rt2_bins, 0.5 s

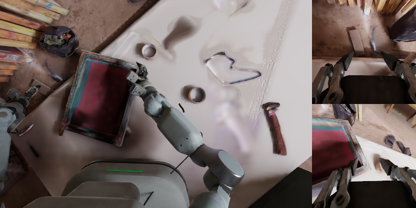R 523 -18 178, 67 42 -61, 71 -61 36, 64. L 410 527 142, 48 13 -87, 67 -69 27, 80. Camera 299 -198 1147, 4 7 -100, 0 -100 -7

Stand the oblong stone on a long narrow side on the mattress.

0 89 149 140 96 86 179 92 133 133 119 132 139 140 46
